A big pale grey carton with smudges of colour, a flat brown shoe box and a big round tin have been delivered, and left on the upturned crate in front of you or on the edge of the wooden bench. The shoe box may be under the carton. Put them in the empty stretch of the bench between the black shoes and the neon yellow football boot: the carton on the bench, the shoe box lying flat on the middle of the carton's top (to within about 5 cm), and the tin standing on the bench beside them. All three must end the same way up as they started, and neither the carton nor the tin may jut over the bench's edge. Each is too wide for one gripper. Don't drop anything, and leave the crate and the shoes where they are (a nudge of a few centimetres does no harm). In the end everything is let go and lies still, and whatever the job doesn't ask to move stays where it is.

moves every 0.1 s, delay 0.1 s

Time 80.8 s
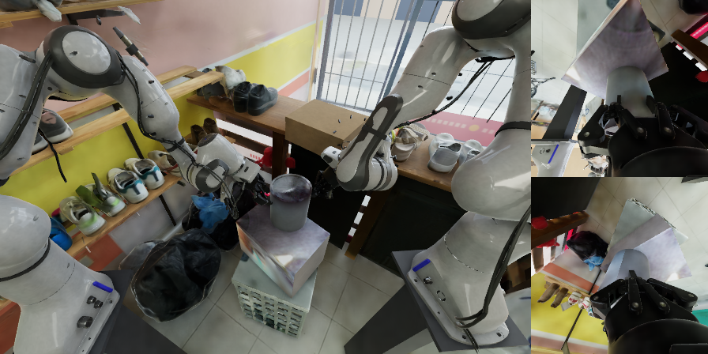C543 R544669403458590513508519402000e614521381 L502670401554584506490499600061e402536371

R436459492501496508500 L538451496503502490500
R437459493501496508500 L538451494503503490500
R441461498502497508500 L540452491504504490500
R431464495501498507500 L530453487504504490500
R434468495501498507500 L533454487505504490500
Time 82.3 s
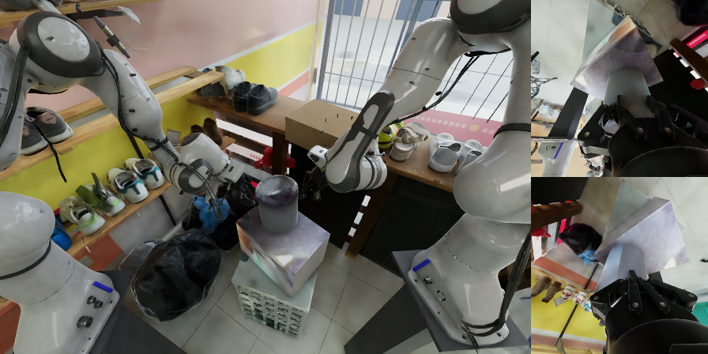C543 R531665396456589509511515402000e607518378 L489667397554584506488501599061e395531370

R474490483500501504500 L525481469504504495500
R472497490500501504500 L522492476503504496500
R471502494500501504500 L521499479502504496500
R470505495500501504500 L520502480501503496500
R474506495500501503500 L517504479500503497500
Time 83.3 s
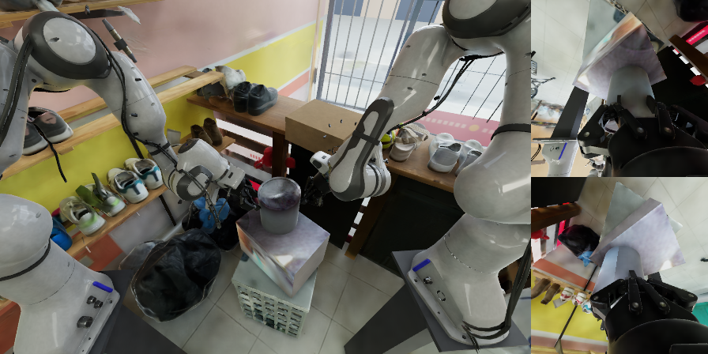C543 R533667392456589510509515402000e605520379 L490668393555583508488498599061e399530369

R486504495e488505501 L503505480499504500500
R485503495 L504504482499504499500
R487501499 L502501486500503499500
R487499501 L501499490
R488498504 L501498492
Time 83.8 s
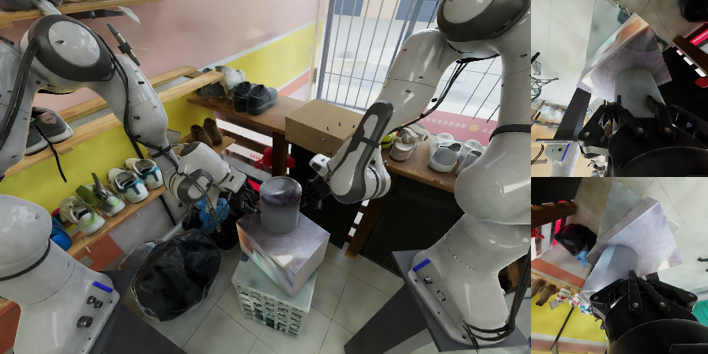C543 R532669389456589508511514402000e604521380 L491670390554584506489499599061e400531369

R490498507 L500497492
R490497508 L500497493
R491497509 L500497493
R491497509 L500497494
R491497509 L500497496
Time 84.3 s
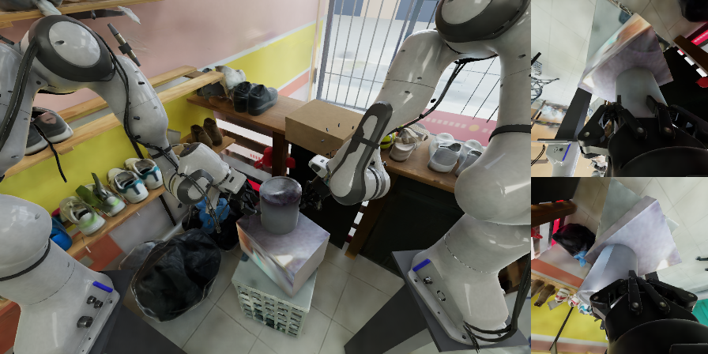C543 R532669388456589507510513401000e604521380 L491670389554584506490500599061e400532369

R491497509 L499497499
R491497509 L498498501
R491497509 L498499503
R491497509 L498499503
R492497509 L498499503
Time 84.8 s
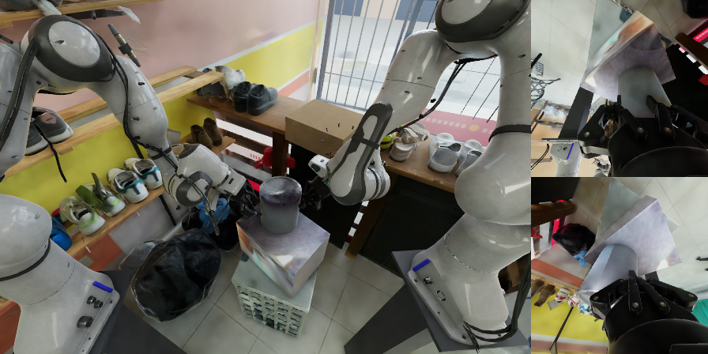C543 R531669388456589507510513401000e604521380 L492670387555583506492499600061e400532369

R492497509 L498499503
R492497509 L498499503
R492497509 L498499503
R492497509 L498499503
R492497509 L498499502
R492497509 L498500502
R493497509
R493498509
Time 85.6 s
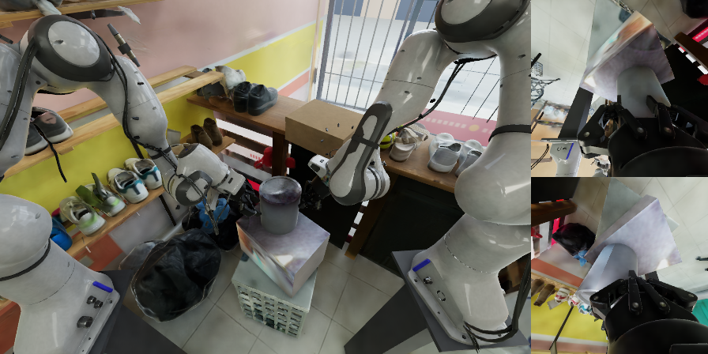C543 R531669388455589507511513401000e604521380 L491670387556583506491499600061e399532370

R494498509
R494498510
R494498510
R508497514 L492500503
R522497518 L483500508
R522498529501501499500 L487501514500499500500
R521499537500501498500 L491502517499497501500
R517500538499499497500 L498504514498496501500
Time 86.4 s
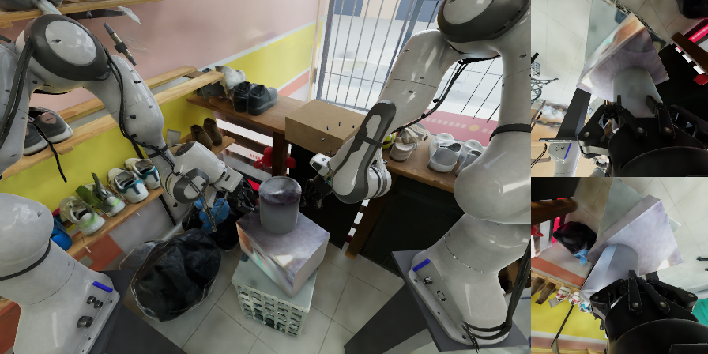C543 R532669390454589507511514402000e606522381 L489669391556582507491498600061e397532370

R514501534499498497500 L504505511498497501500
R511500530499497497500 L506507508497497501500
R507500518500498497500 L508508504496497501500
R503500509 L510509501496497501500
R501501501 L512510499496497501500
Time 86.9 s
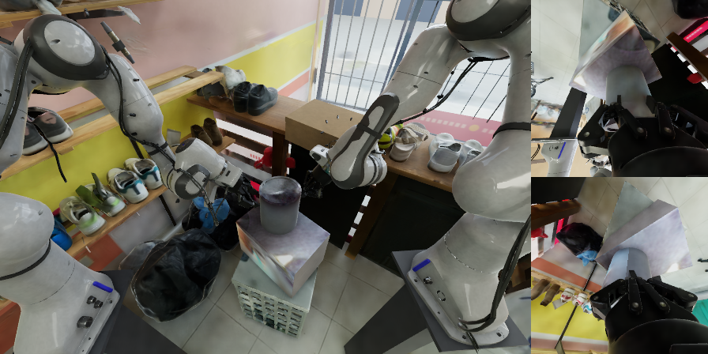C543 R533669402455589506512513402000e611522381 L489668397557582510489496599061e396532371

L510510498496497502500
R498501498 L511510497496497502500
R496500498499499498500 L511508497496498501500
R493500497 L512507497496498501500
R493499497 L511507496496498501500
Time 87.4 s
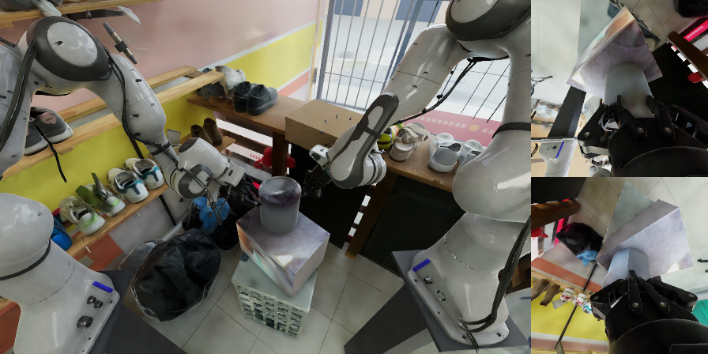C543 R533669402455589506513513402000e611522381 L491668397557582510488496599061e397532371

R493499497 L511507496496498501500
R493499497 L511507495497498500500
R493499497 L511507495497498500500
R493499497 L511507494497498500500
R493499497 L511507494497498500500
R493499497 L511507494497499500500
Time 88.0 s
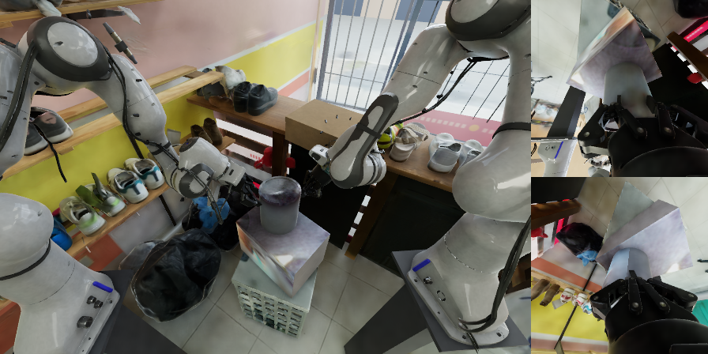C543 R533669402455589506513513402000e611522381 L492668398557582510487496599061e397533371

R493499497 L510506494
R493499497 L509505494
R493499497 L509504494
R492499497 L509503494
R492499497 L509503494
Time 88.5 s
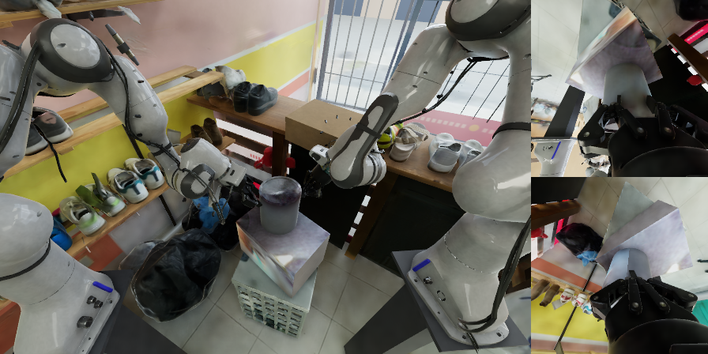C543 R534669402455589506513513402000e611522381 L492669398556582510486497599061e398533371

R492499497 L509502494
R492499497 L509502494
R492499497 L509502494
R492499497 L509502494
R492499497 L509502494
R492499497 L509502494
R492499497 L509502494
R490500496499499500500 L511502495
R487502496 L513503496
R485503495 L515502498
R485503495 L515502498
R485503495 L515502497
R485502495 L515501497
R485502495 L515501497
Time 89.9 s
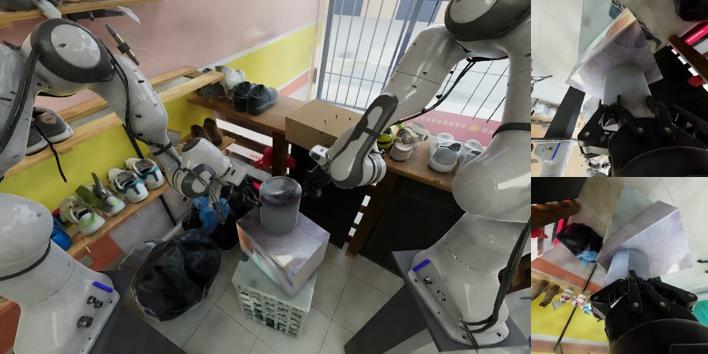C543 R534669402455589506513513402000e611522381 L492669398555583509486498599061e398533371

R485502495 L515501497
R485502495 L515501497
R485502495 L515501497
R485502495 L515501497
R485502495 L515501497
R485502495 L515501497
R485502495 L515501497
R485502495 L515501497
R485502495 L515501497
R485496495 L515495497
R485490495 L515489497
R485490495 L515489497
R485490495 L515489497
R485490495 L515489497
R485490495 L515489497
R485490495 L515489497
R485490495 L515489497
R485490495 L515489497
R485490495 L515489497
R485490495 L515489497
R485490495 L515489497
R485490495 L515489497
R485490495 L515489497
R485490495 L515489497
R475488494499498503500 L526486499501500495500
R466487494500497504500 L534484500502500494500
R464486494500497504500 L536483500502500493500
R459483493500497505500 L541478501502500492500
R455480492500497506500 L545475502502500492500
R452478492500497506500 L548472502503500491500
R449476491500496507500 L550470502503501490500
R449470491500496507500 L550463502503501490500
R449463491500497507500 L550456502503501490500
R449463491501497507500 L550456502503501490500
R449464491501497507500 L550456502503500490500
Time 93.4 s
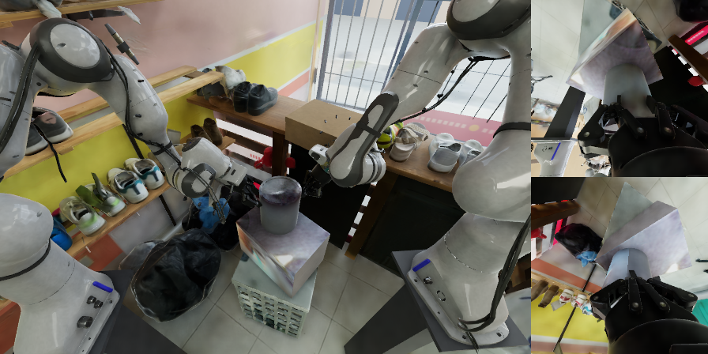C543 R534668402455589505513512402000e612521381 L492669398555583509486498599061e398533371

R450466491502497507500 L550457502503501490500
R500500500500500500500 L500500500500500500500
L500500500
R499505500 L501505500
R499504500 L500505500
R498504500e498504503 L500504500e501503502
R498503499 L499504500
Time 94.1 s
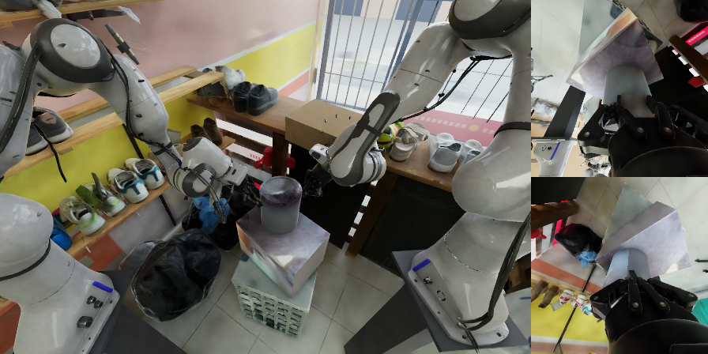C543 R534668403456590505513511402000e612521381 L492669398555583509486499599061e398533371

R498503499 L499503500
R498503499 L499502500
R498503499
R498503499
R498503499
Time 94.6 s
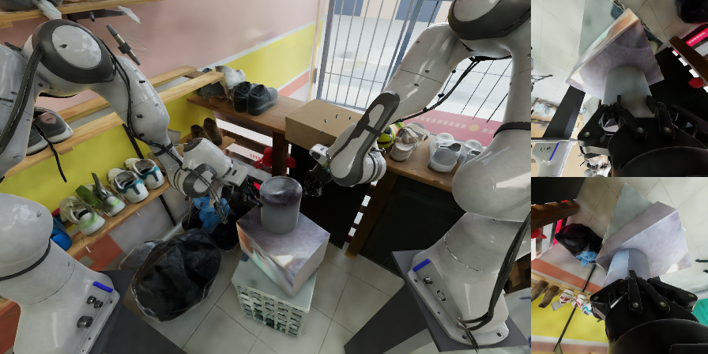C543 R534669403455589505513512402000e612521381 L492670398555583509485499599061e398534371

R498502499
R498502499
R498502499
R498502499
R485499497500499502500 L511494502501500497500
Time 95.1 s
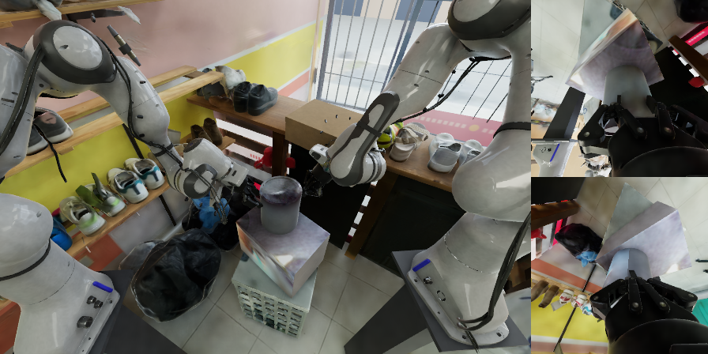C543 R534669403455589505513512402000e612521381 L492670398555583509486499599061e398534371

R475496495500498503500 L520491503501500496500
R467494494500498505500 L527488504502500495500
R464494493500498505500 L529487504502500494500
R458487493501497506500 L535479505503500493500
R452480492503497507500 L541471506504500491500
R454474492503497507500 L540466506505500491500
R455469492504497507500 L539461506505500491500
R455469492504497507500 L539461506505501491500
R455470492504497507500 L540461506505501491500
R456471492504497507500 L540461506505501491500
R457471492504498507500 L541461506505501491500
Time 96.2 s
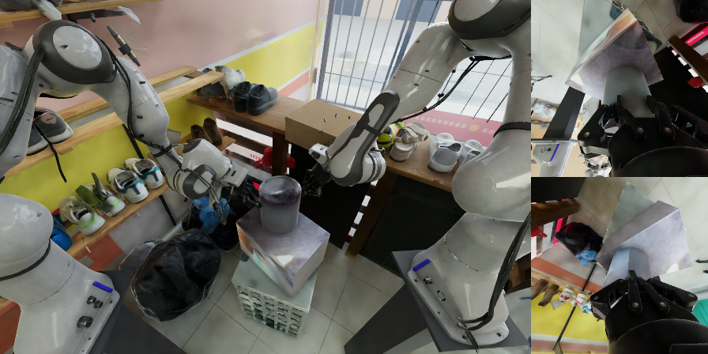C543 R533668403455589505514513402000e612521381 L492670398555583509486498599061e398534371

R457472492504498507500 L542461506505501491500
R458472492503498507500 L542461507505501491500
R458473492503498506500 L542461507505501491500
R458473492503498506500 L542461507505501491500
R458473492503498506500 L542461507505501491500
R458473492503498506500 L542461507505501491500
R458473492503498506500 L542461507505501491500
R458473492503498506500 L542461506505501491500
R458473492503498506500 L542461506505501491500
R458473492503498506500 L542461507505501491500
R458473492503498506500 L542461506505501491500
R500500500500500500500 L500500500500500500500
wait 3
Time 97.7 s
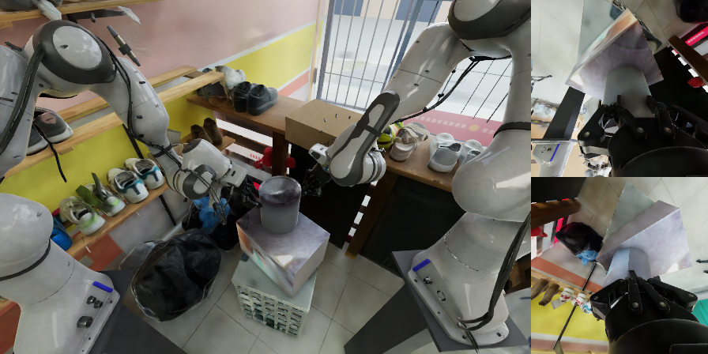C543 R533668403455589505514513402000e612522381 L492670398555583509486498599061e398534371

hold
R499498500
R504504501 L492499499
R509510502 L485499498
R509525502 L478499497
R508536502501500500500 L472500496
R508542501501501499500 L469500497
R508541500 L469499498
